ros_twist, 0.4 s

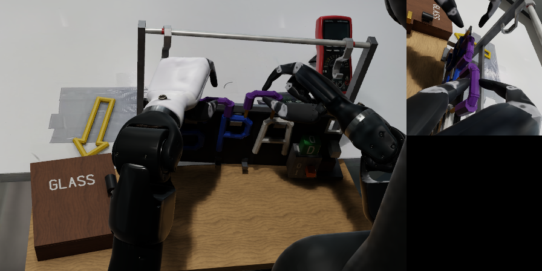R 498 -42 198, 31 85 -43, 84 -3 55, 10, tips -6 93 167, -6 131 175, -16 96 119, -34 97 119, -51 98 109. L 488 44 209, 46 -55 -70, 80 -7 59, 22, tips -14 95 169, -15 144 176, 1 103 122, 22 107 121, 38 110 118. Camera -115 202 719, 70 -17 -70, -14 -98 10

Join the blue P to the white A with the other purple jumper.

right_twist: {linear: {x: 0.001, y: -0.003, z: -0.023}, angular: {x: 0.00, y: 0.00, z: 0.00}}
right_gripper: {position: 0.000}
right_thumb: {thumb_x: 0.000, thumb_y: 0.000, thumb_z: 0.000}
right_index: {index_x: 0.000, index_y: 0.000, index_z: 0.000}
right_middle: {middle_x: 0.000, middle_y: 0.000, middle_z: 0.000}
right_ring: {ring_x: 0.000, ring_y: 0.000, ring_z: 0.000}
right_little: {little_x: 0.000, little_y: 0.000, little_z: 0.000}
left_twist: {linear: {x: 0.000, y: 0.000, z: 0.000}, angular: {x: 0.00, y: 0.00, z: 0.00}}
left_gripper: {position: 0.028}
left_thumb: {thumb_x: 0.000, thumb_y: 0.000, thumb_z: 0.000}
left_index: {index_x: 0.000, index_y: 0.000, index_z: 0.000}
left_middle: {middle_x: 0.000, middle_y: 0.000, middle_z: 0.000}
left_ring: {ring_x: 0.000, ring_y: 0.000, ring_z: 0.000}
left_little: {little_x: 0.000, little_y: 0.000, little_z: 0.000}
